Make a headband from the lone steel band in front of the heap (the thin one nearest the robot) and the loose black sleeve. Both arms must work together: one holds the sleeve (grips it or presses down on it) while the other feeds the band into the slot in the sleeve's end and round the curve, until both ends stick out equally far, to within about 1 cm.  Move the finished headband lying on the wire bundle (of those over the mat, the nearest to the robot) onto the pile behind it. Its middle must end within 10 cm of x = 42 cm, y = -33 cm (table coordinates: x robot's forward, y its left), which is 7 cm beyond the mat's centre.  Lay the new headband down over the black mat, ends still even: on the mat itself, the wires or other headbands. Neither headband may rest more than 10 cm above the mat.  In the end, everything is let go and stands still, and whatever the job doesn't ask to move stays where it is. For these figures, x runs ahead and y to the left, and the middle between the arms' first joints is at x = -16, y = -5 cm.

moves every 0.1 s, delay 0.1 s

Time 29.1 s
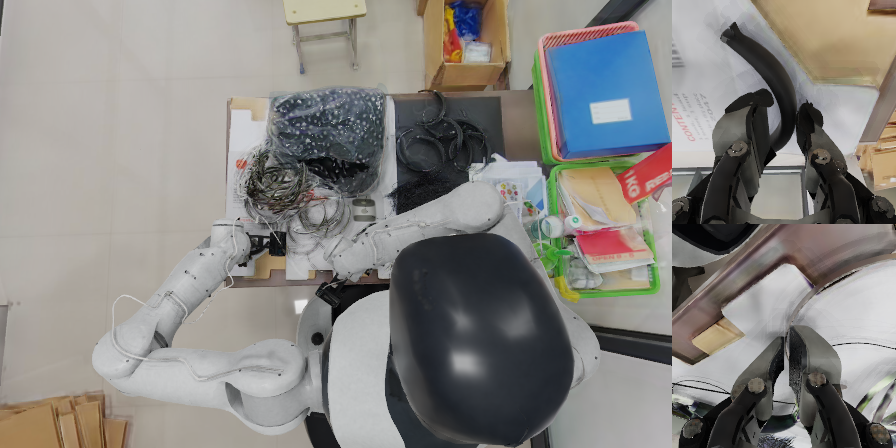C581 R510810267499600501418499557003e577709287 L440807275500600500499500400017e408704215

R501501498 L501503498500500500484
R501501498 L501503498
R501501498 L501503498
L501503498
L501503498
L501503498
L501503498
R502501489 L501489497503502498490
R503500480 L502474495506505495490
R503500473 L503466497508507494490
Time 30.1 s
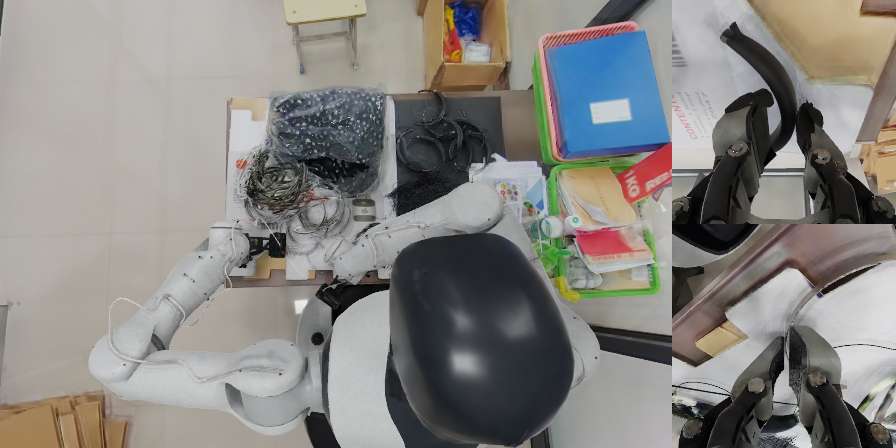C581 R511810265499600501418498557003e577710287 L441804275503600503497503400017e407700213

R503499474 L505466499509508493490
R502485482497501500499e507504501 L509473500509508493490
R501470490496502502499e514495506 L511479502509508494490
R498474498497503503499 L510488500506506495490
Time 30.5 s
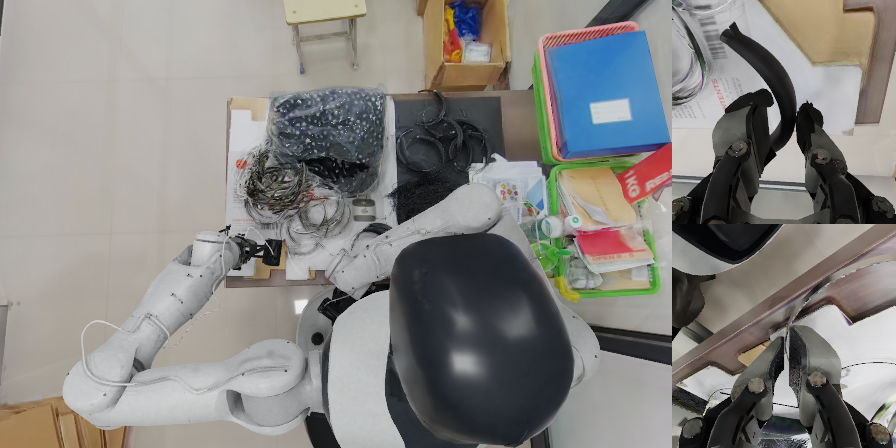C581 R512806256499600499418500557003e577711287 L443792275514598515487517402017e405688205

R500473502496504503499 L508489501506505496490
R502467504494506504499 L510487502507506495490
R501467506495506505499 L510488500506505495490
R502467507494507505499 L510488500506505495490
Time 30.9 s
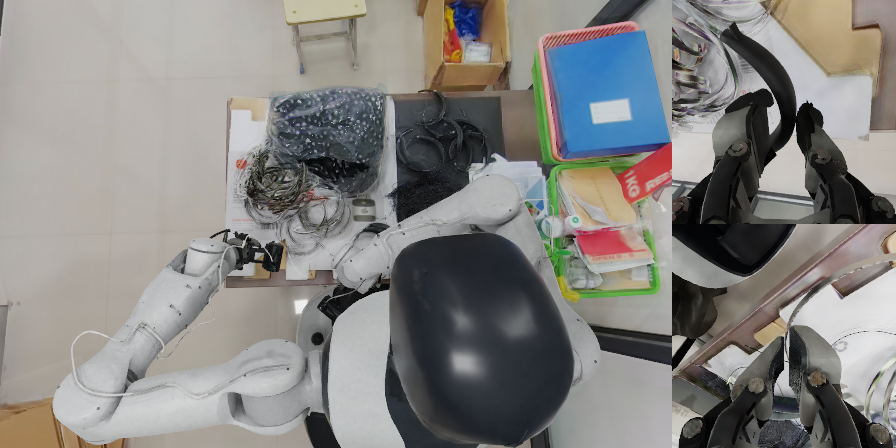C581 R513795255495599491422501562003e585707290 L447786276523594523481528406017e406682201

R503465507491509506499 L513487501507507494490
R502470509493508506499 L510489501506506495490
R503470509493508506499 L510490501506505495490
R503466507491509507499 L513489502507506494490
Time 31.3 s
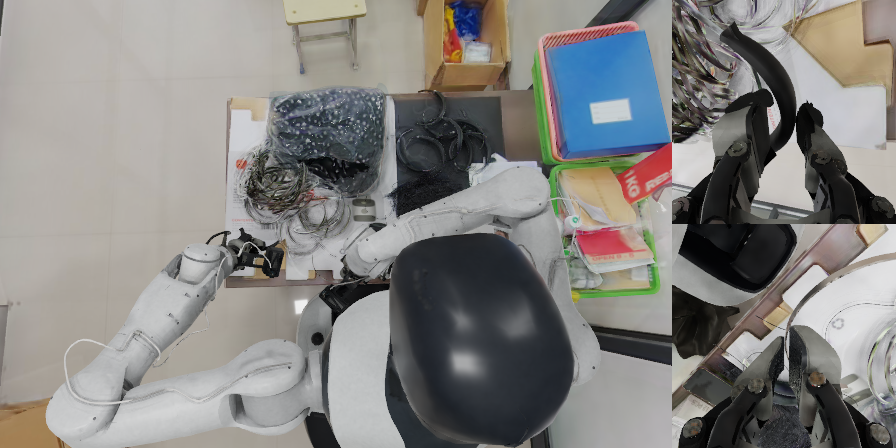C581 R514782257486597481429504570003e596702292 L451781277533590530476539411017e406678198

R502470508493508506499 L512491500506506495490
R503470508493508506499 L512492500506506495490
R504465507491509507499 L516491501508507494490
R502473508493507505499 L512493500506505496490
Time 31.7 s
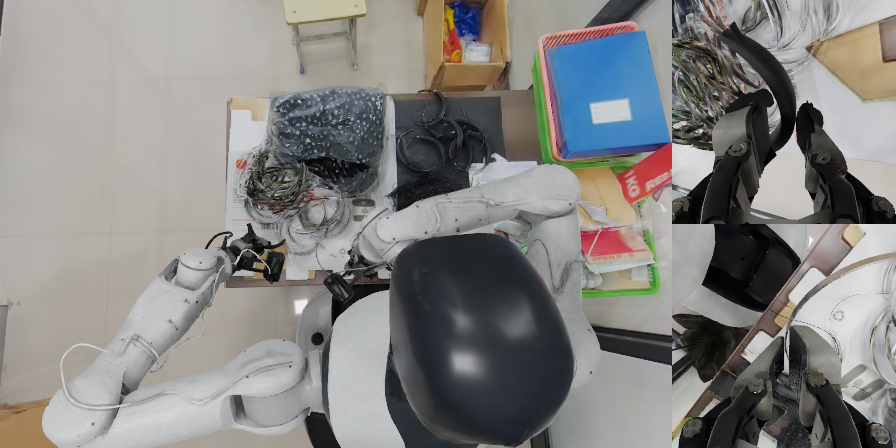C581 R516770259475592471437508578003e607700292 L457777278543583536472550418017e407675197

R502474508493508506499e524503495 L514494500506506495490
R503469509490511508499e531505492 L519492502509508493490
R503469510488512508499 L521494502509508492490
R502472509488511508499 L522496501509509492490
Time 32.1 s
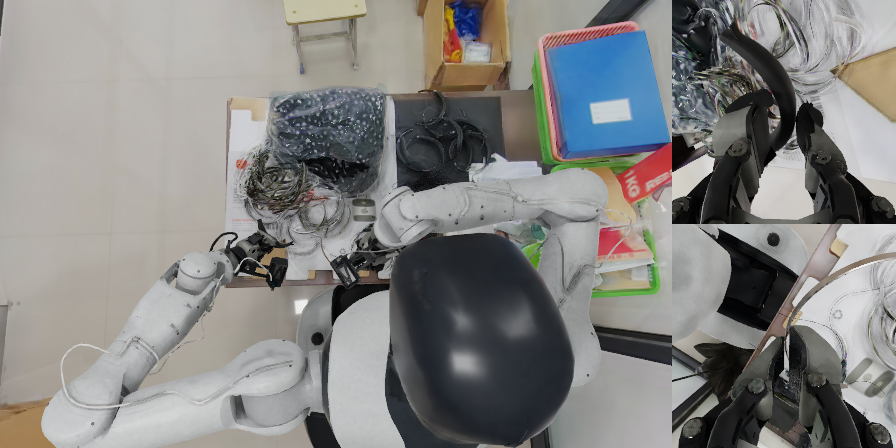C581 R517758261463585463447514584003e618700289 L464773279554574541469562428017e407675196

R502477509488512509499 L523496502509509492490
R502480509488512509499 L523496502509508492490
R502484508487512508499 L523496502510508492490
R502486508488512508499 L523497501510509492490
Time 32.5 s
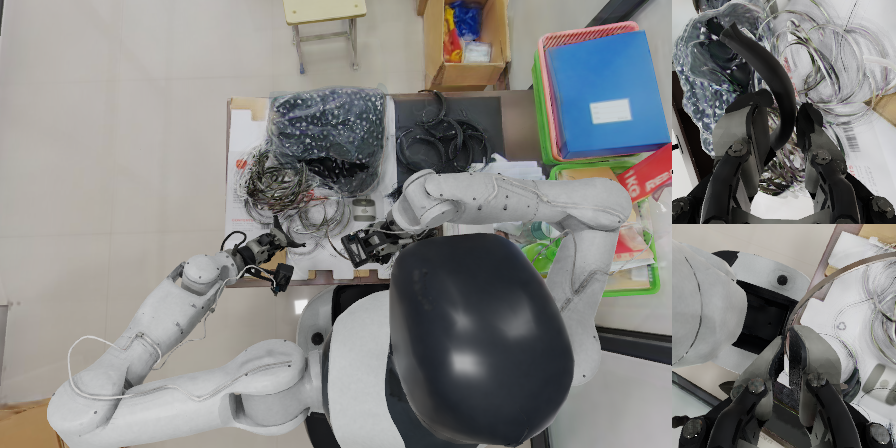C581 R517749264447572456460524588003e629701285 L473770281567560543469576442017e406679199

R502488509488512508499 L523497501509509492490
R501489508488512508499 L523496502509508492490
R501489508488512508499e518514484 L523496503510508492490
R502488508487512508499e517514484 L523496502510509492490
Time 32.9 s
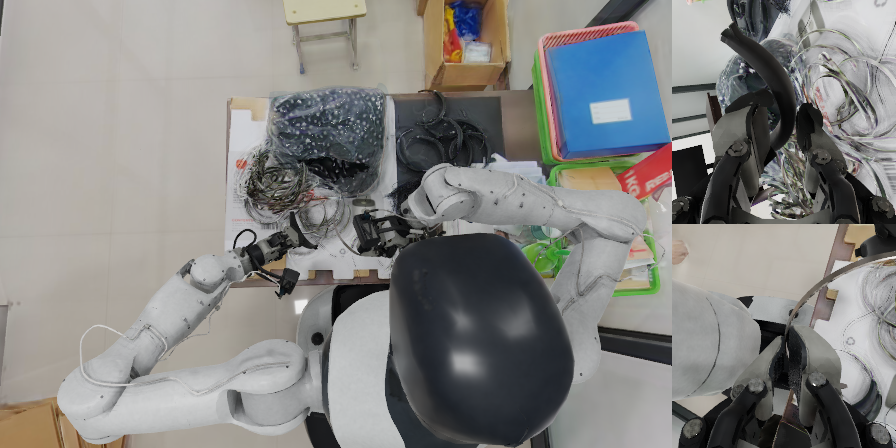C581 R518744267431557455471536589003e638705279 L482768282579545541472587458017e406686202

R501488509487512508499 L523496502509509492490
R501489509488512507499 L523496502509508492490
R502489508488512507499 L523496502510508492490
R502489508487512508499 L523496502510509492490
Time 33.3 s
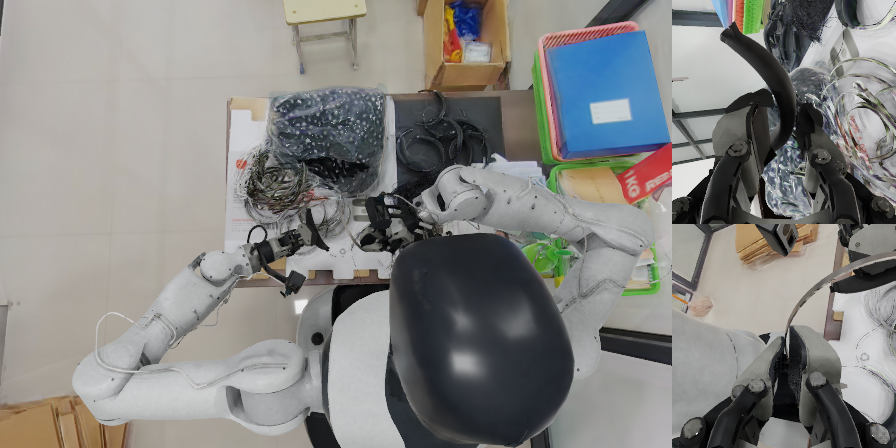C581 R518739271418540459481549585003e644709273 L492765282588530536479594475017e406695207

R502489509487512508499 L523496503510509492490
R502489509488512508499 L523495504510508492490
R501490508488511508499 L521495504510508492490e509530510
R501492506488511507499 L518496503510508492490e510529509
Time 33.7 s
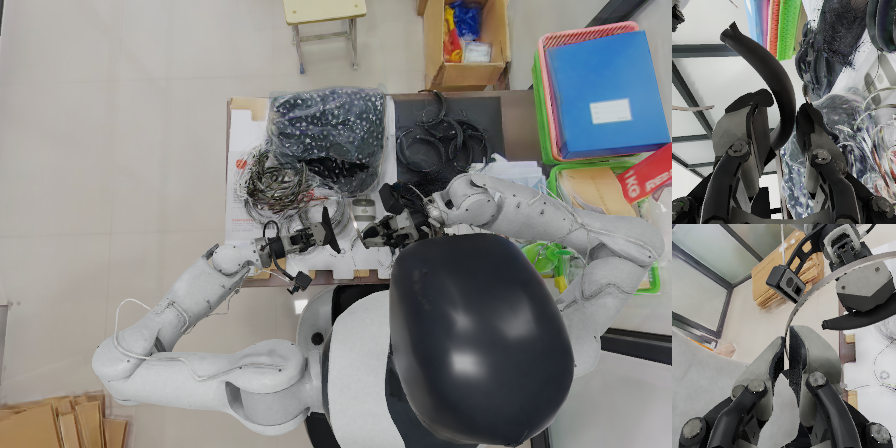C581 R518735274408523467488563577003e649711267 L501763283595514527488599491017e408705212

R501495504493507504499 L510499502506504495490
R498497502493507504499 L508500502506505495490
R494496503490510507499 L509499501508507493490
R497499500493506505499 L507500503506504495490
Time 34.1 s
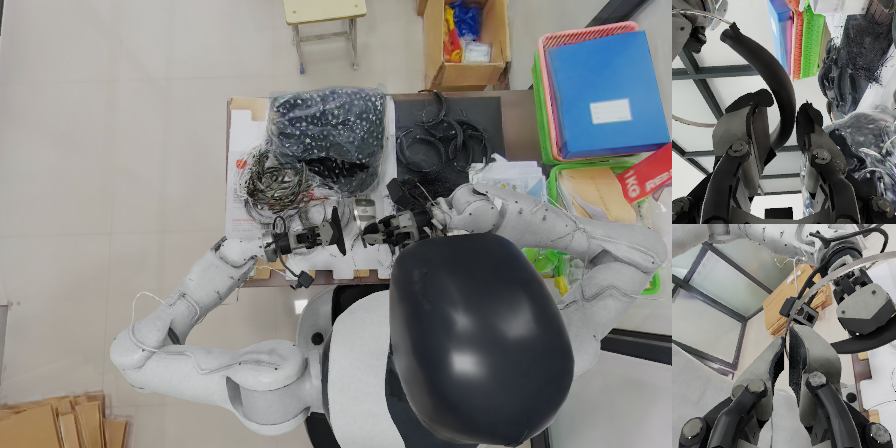C581 R517732276403511477492571570003e652713263 L506763283598503519497600503017e411713216

R497500499493505503499 L505500503505504496490
R494498501493507504499 L505499501506505495490
R494500499492507505499e500512493 L506498502506505495490
R497500498495504503499e500510494 L504499502504503497490
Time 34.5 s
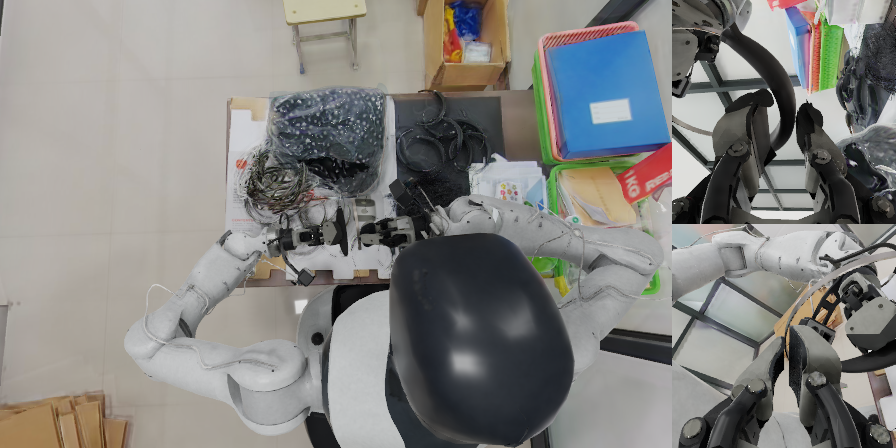C581 R515732276401503486494578562003e652716262 L508763283599494511504599511017e415719219

R496499498 L504499503
R495498500 L505499502e504508496
R494498500 L506499502e504509495
R496499501 L505499500
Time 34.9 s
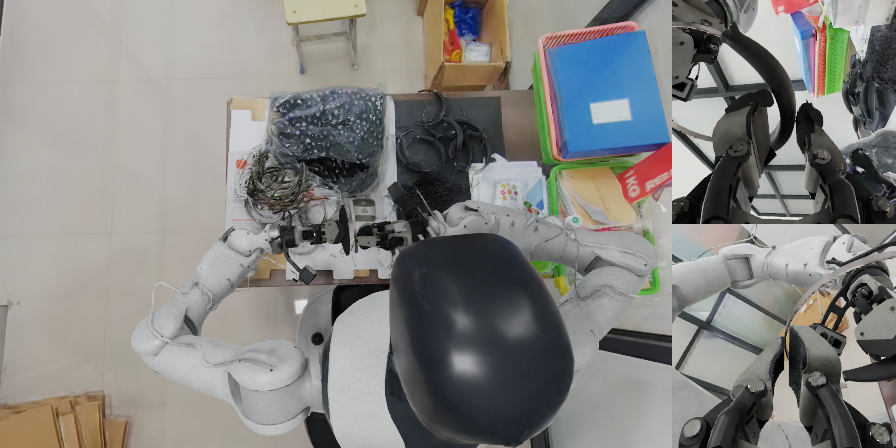C581 R513732275401501488494580560003e651718261 L510763284599493510506599514017e416722220

R499499502 L503499499
R500500503
R500500503
R500500502
hold
R500499502
R500499502
R500499502
R500499502
R500499502
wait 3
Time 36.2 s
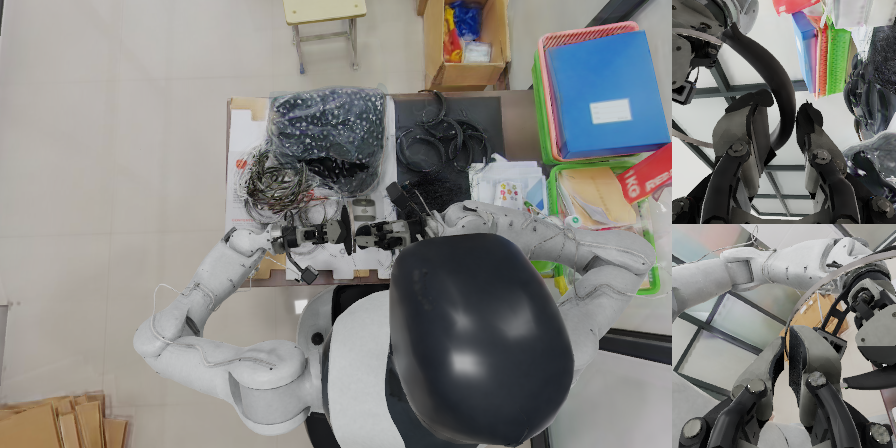C581 R513732275401501488494580560003e651719261 L511762284599492510506599514017e417723220

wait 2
R499501498502499501499
R499501495503499501499
R499502494
R497501495
R495501497499499500499
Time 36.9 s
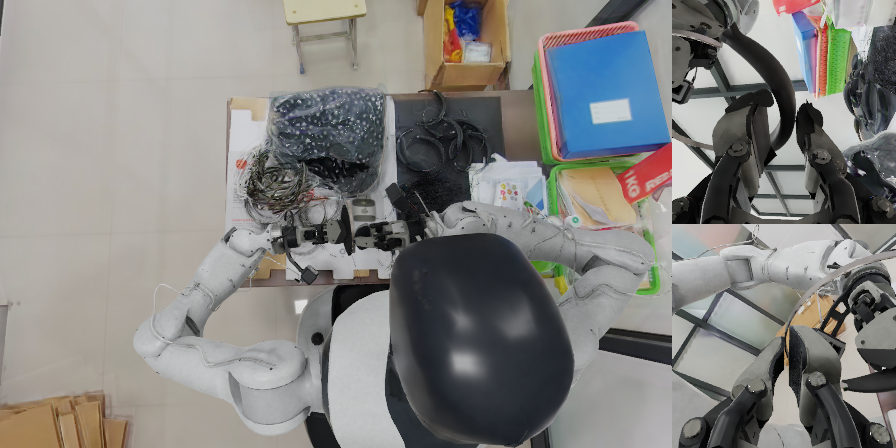C581 R512732275401501488493578562003e650719261 L511762284599492510506599514017e417723220

R495501497
R497502499497499500499
R499502500496500500499
hold
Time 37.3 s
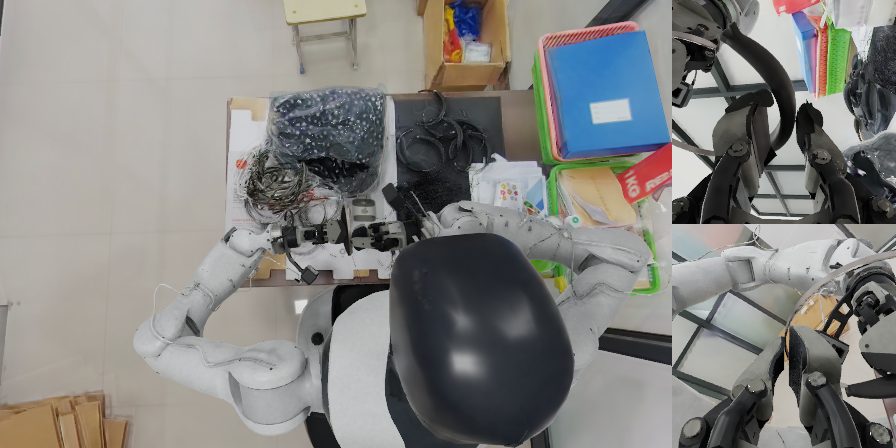C581 R511732274401500487492579560003e649720262 L511762284599492510506599514017e417723220

hold
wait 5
R500500501499500500499
R500499501498500499499
R500500501497500499499
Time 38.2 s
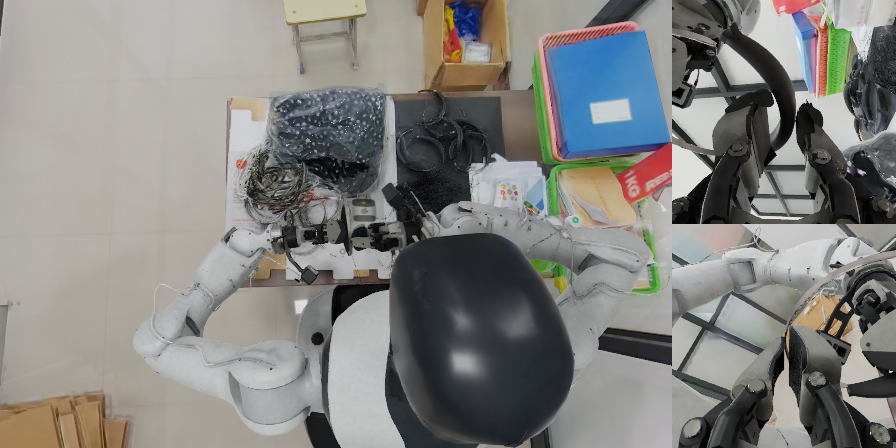C581 R511733274401500487492581558003e649720262 L511762284599492510506599514017e417723220

R500499501497500500499
R500500502497499500499
R500501502497499500499
R499500502497500500499
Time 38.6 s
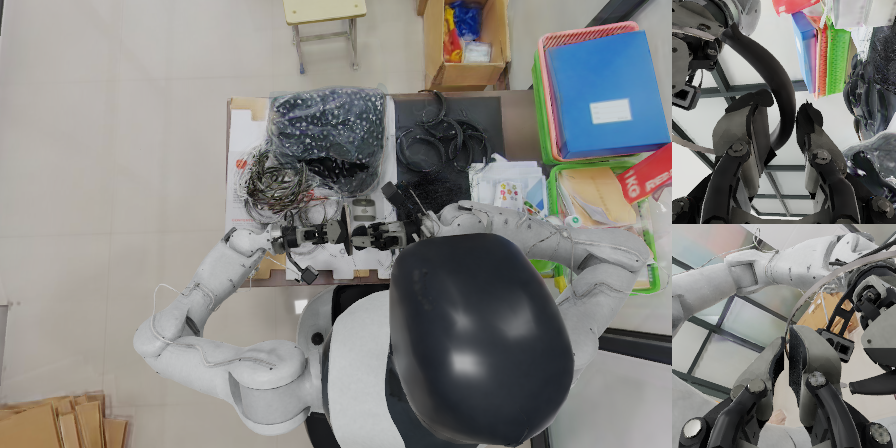C581 R511733275401500487493584554003e649720262 L511762284599492510506599514017e417723220

R499500501496500499499
hold
hold
hold
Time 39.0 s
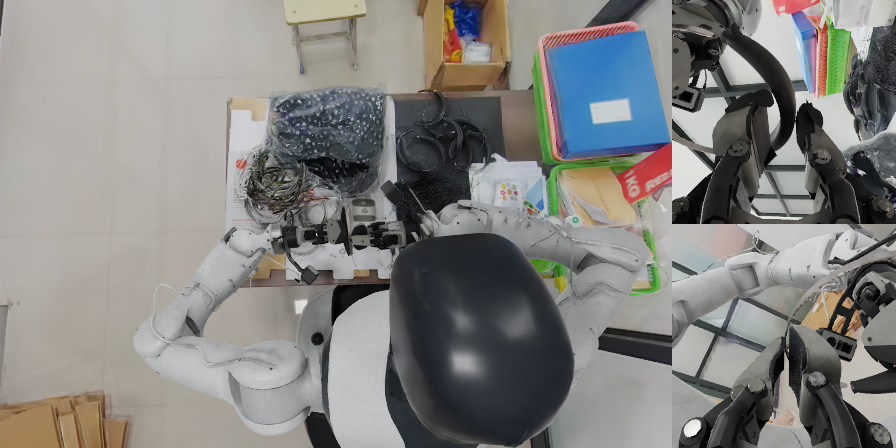C581 R511733275401500487493586550003e649720263 L511762284599492510506599514017e417723220

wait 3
R500501501498500500499
R500503500495500500499
R500502503489500499499
R499500505484500498499
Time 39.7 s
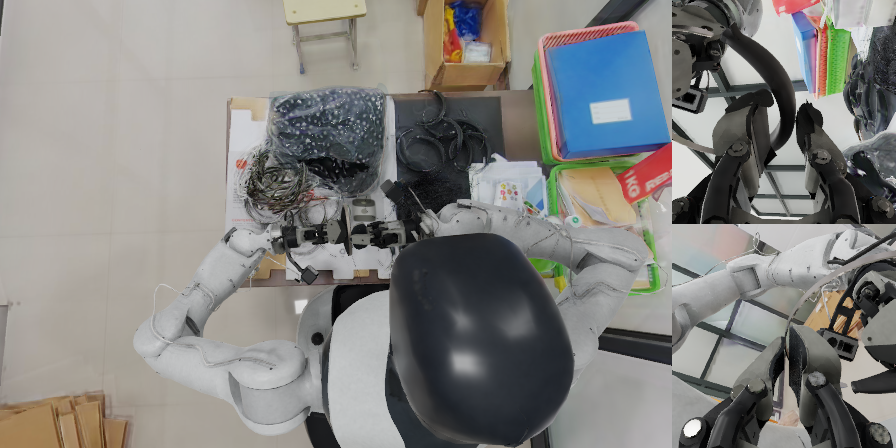C581 R511733276401500487494589545003e648721263 L511762284599492510506599514017e417723220

R499498509483500498499
R499496510482500498499
R499497511482500498499
R499497511482500498499
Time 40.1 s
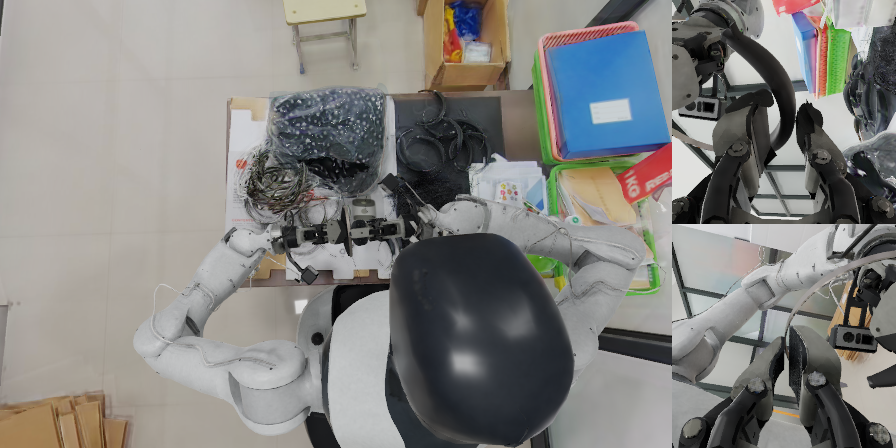C581 R510733279401499487497598519003e647721264 L511762284599492510506599514017e417723220

R498498511481500498499
R498498511481500498499e495507500
R499500511482500498499e495508499
R499501511481500498499
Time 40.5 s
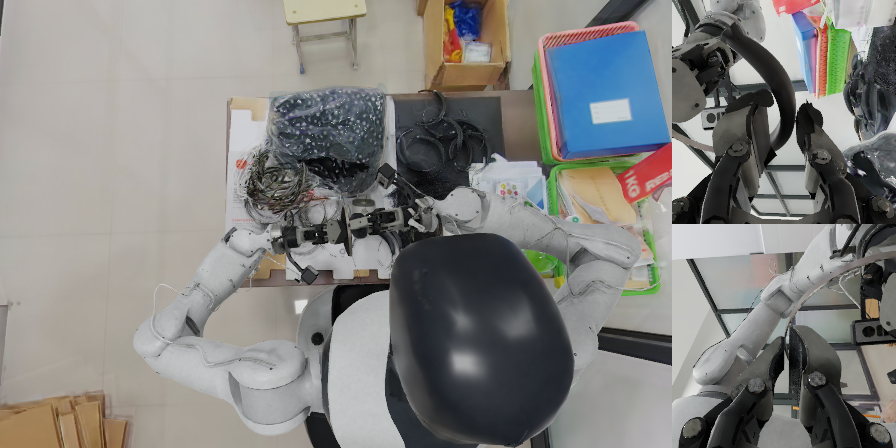C581 R510732284401499487500600491003e646722265 L511762284599492510506599514017e417723220

R499503511481500498499
R498503511481500498499
R498504510481500498499
R499504510481500498499
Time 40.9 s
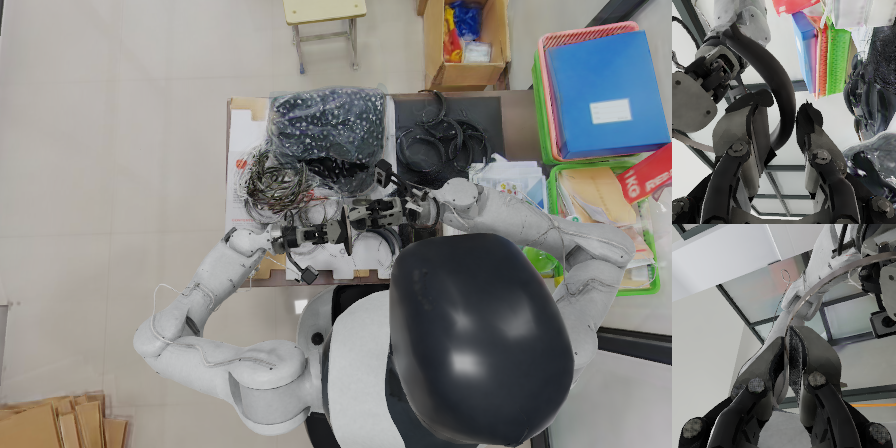C581 R509733288401498487503593462003e644724266 L511762284599492510506599514017e417723220

R499506510481500497499
R499506509481500498499
R499507509481500498499e495510497
R499508508481500498499e494511497
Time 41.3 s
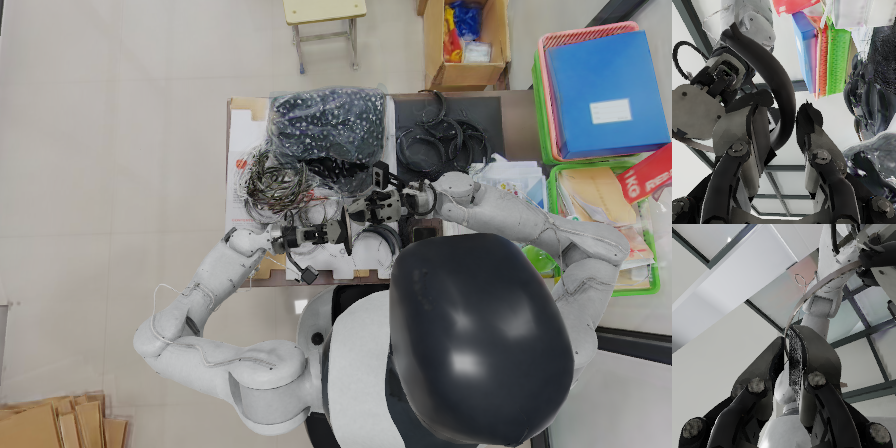C581 R509735292401498487507578438003e642725266 L511762284599492510506599514017e417723220

R499508508480501498499
R499509508480500497499
R499510507481500498499
R499509506483501498499
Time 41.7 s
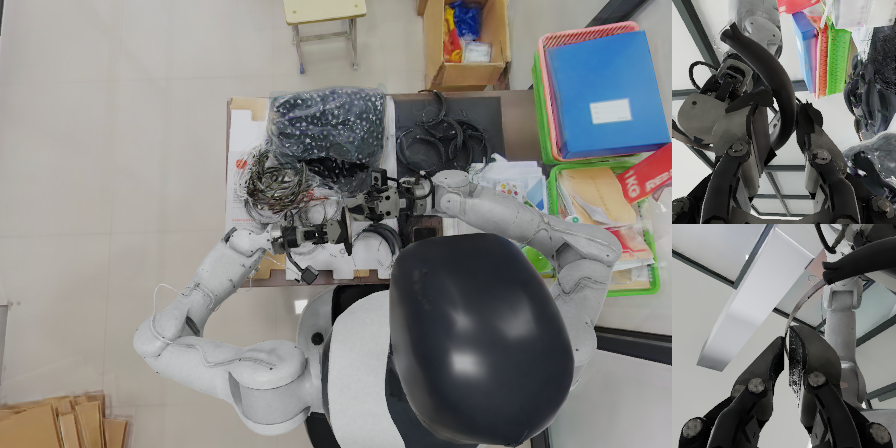C581 R508739295401498487509556418003e640728266 L511762284599492510506599514017e417723220

R499507503489500498499
R499506502491500499499
R500506502490500499499
R500507502489500498499
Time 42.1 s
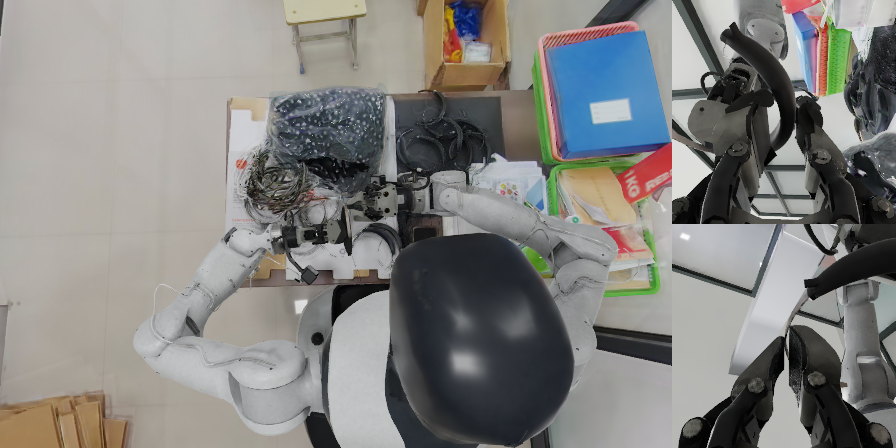C581 R508741297401497488510540409003e639729266 L511762284599492510506599514017e417723220

R500506502491500499499
R499506501492500499499e498507496
R499506501491500499499
R500504501494501499499
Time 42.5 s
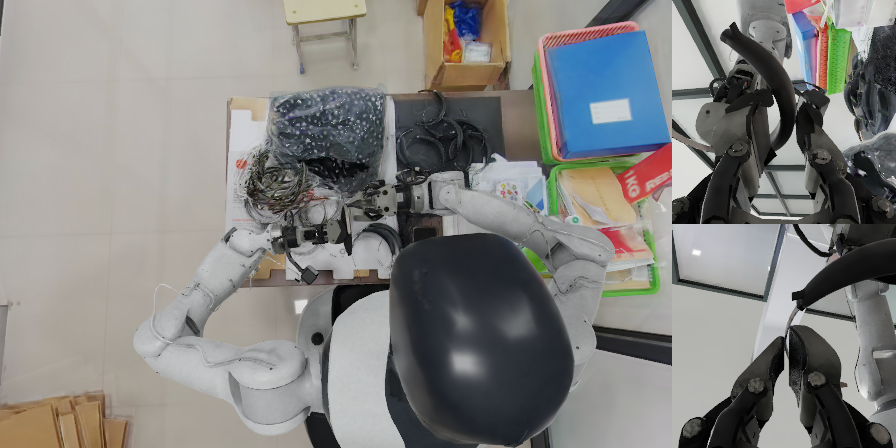C581 R508743297401498488511527404003e638731265 L511762284599492510506599514016e417723220

R500503500
hold
hold
hold
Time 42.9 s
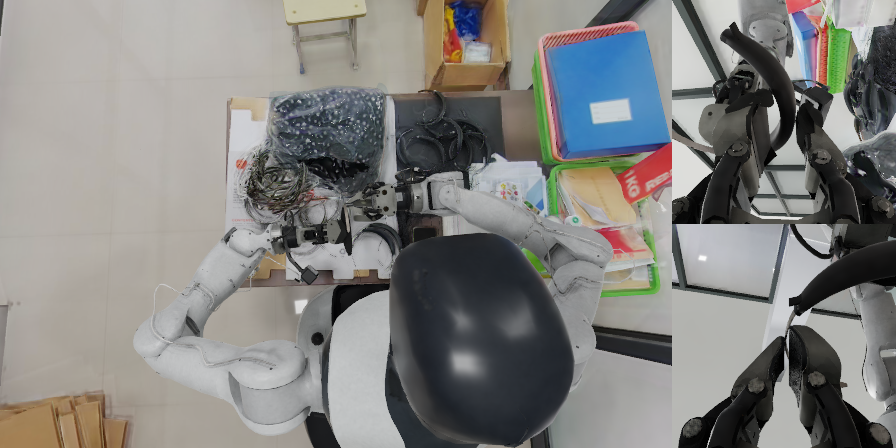C581 R508744297401498489511524403003e638732265 L511762284599492510506599514016e417723220

R501500500500500500515
R501500500500500500515
R501500500500500500511
hold
hold
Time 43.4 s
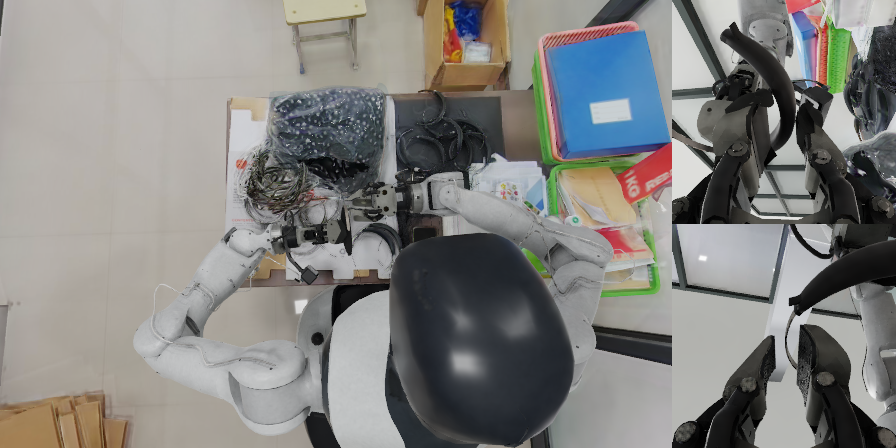C581 R508744298401498489510524403016e638732265 L511762284599492510506599514016e417723220

hold
hold
R500496499508500502500
R501491498516500503500
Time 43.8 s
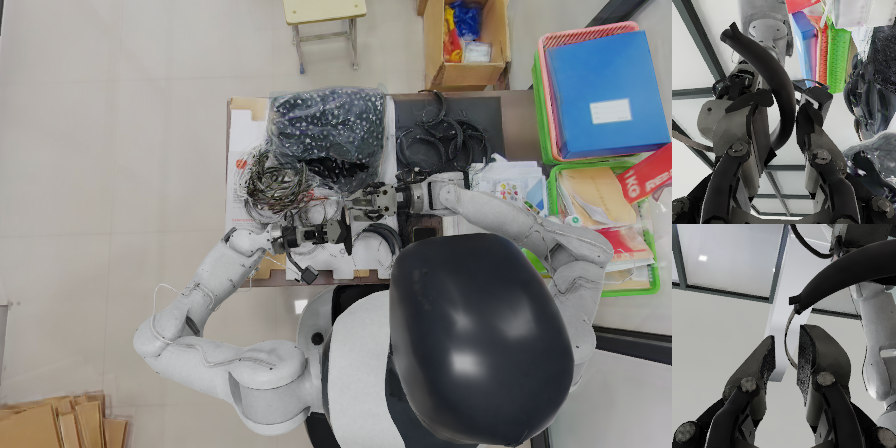C581 R508744297401498489510526404016e638731265 L511762284599492510506599514016e417723220

R501489497519500502500
R500489497519500502500
R500489496519500502500
R501490495519501502500
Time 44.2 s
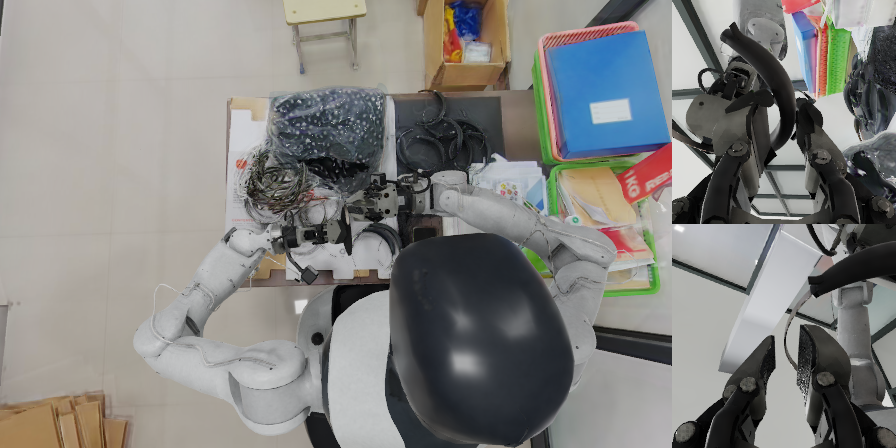C581 R508740296401498488509551414016e639730265 L511762284599492510506599514016e417723220

R501490494519501502500
R501491493519500502500
R501492493519500502500
R500493492519500502500e503501496
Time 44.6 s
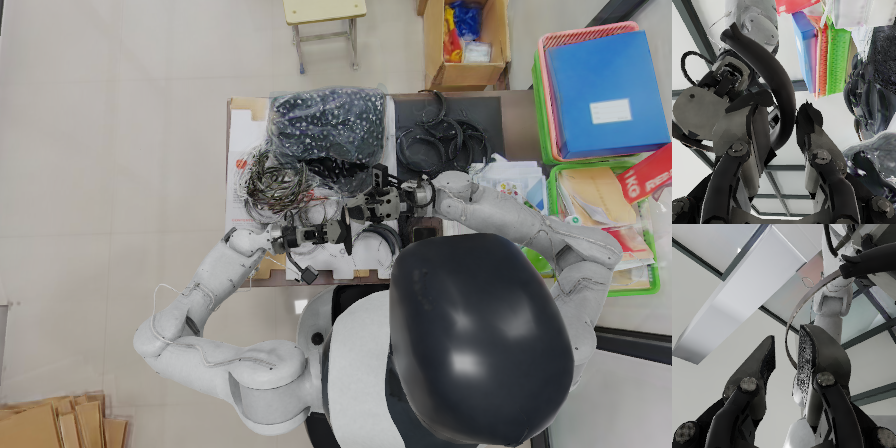C581 R509737293401498488507573432016e641729264 L511762284599492510506599514016e417723220

R500493491519500502500e503502495
R501493491518501502500
R501495492516500502500
R501497493514500501500
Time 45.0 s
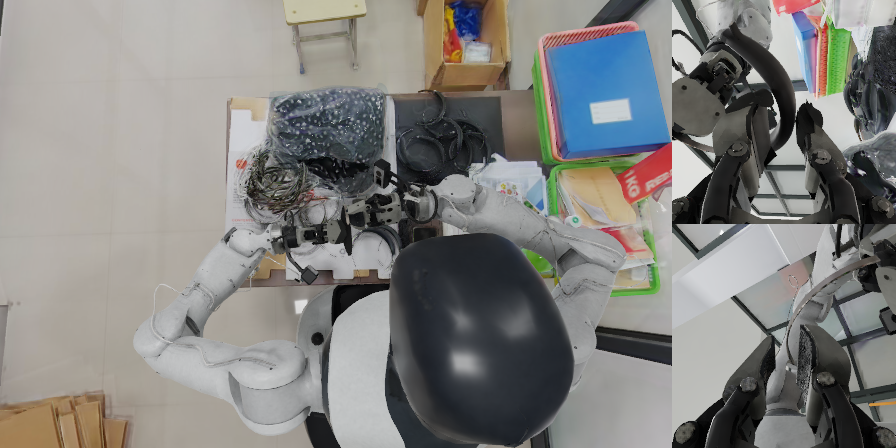C581 R509734290401499488504589455016e643729263 L511762284599492510506599514016e417723220

R501498494512500501500
R500497494511500501500
R500498494511500501500
R500498495511501501500
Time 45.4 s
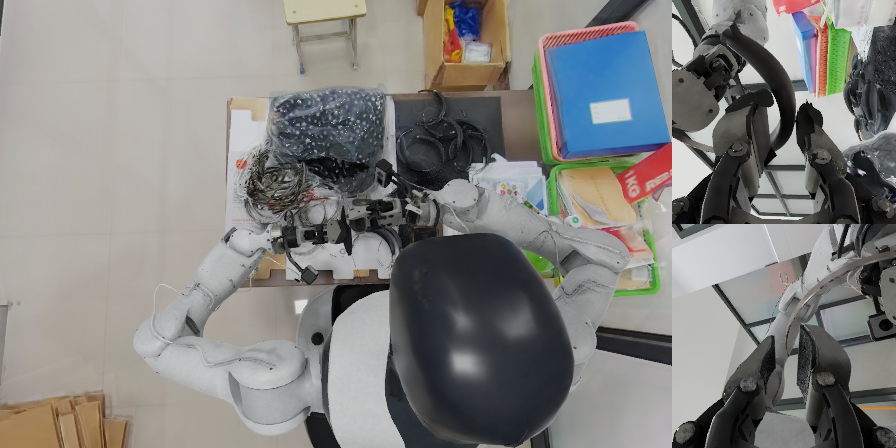C581 R509733287401499488503596471016e644728262 L511762284599492510506599514016e417723220

R501499496509501501500
R500500498504500501500
R500501500
hold
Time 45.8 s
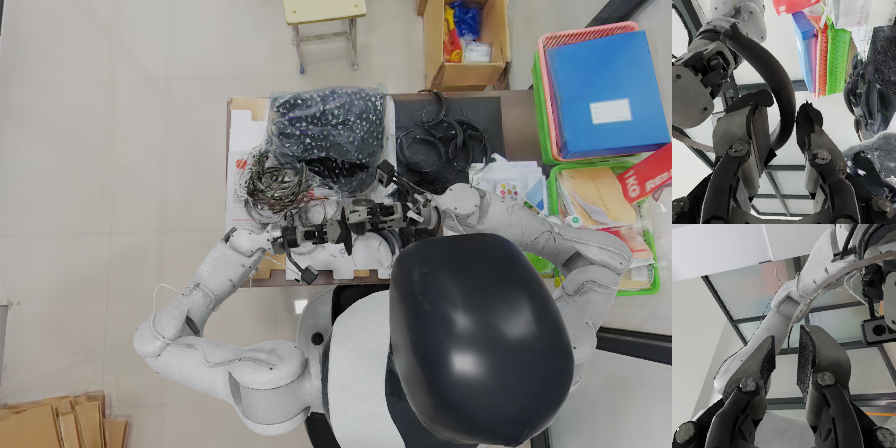C581 R509732286401499489501598480016e644727262 L511762284599492510506599514016e417723220

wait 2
R499502503494500499500
R498503506488500498500
R498503507486500498500
R498502508487500498500
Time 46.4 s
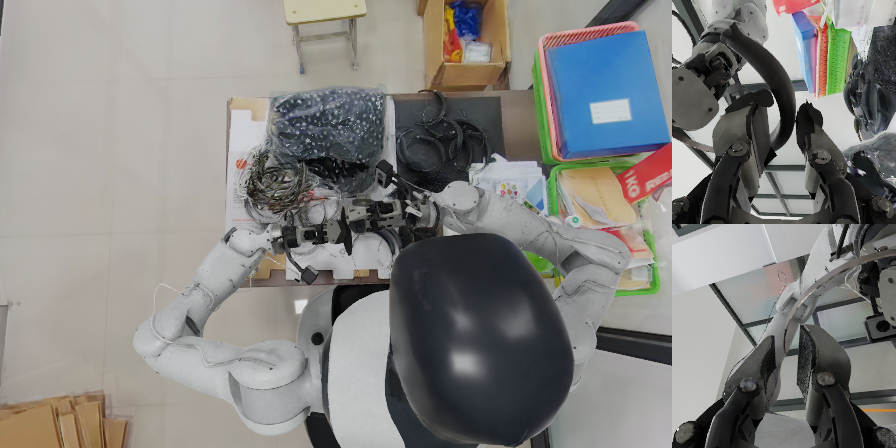C581 R509733287401500489503595469017e644728262 L511762284599492510506599514016e417723220

R499501505493501499484
R499499502498501500484
R499499500500500500494
hold
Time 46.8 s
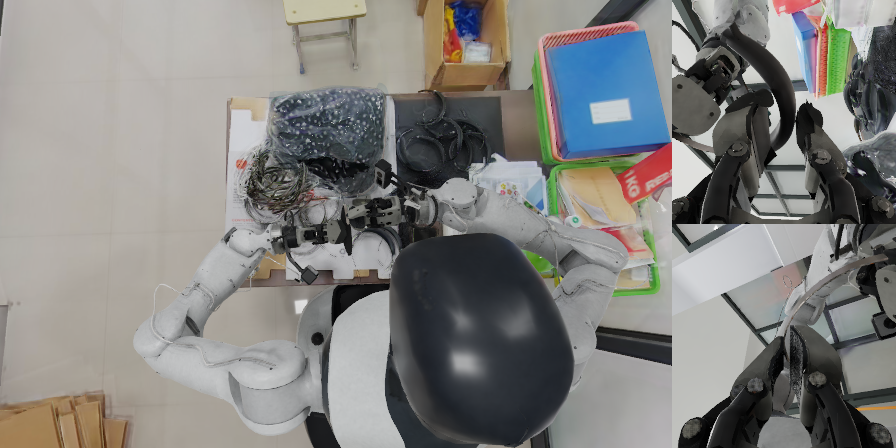C581 R509734289401500489504592460004e643728263 L511762284599492510506599514016e417723220

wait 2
R499500503495500500498
R499502506489500499498
R499504508484500498498
R499505509482500498498
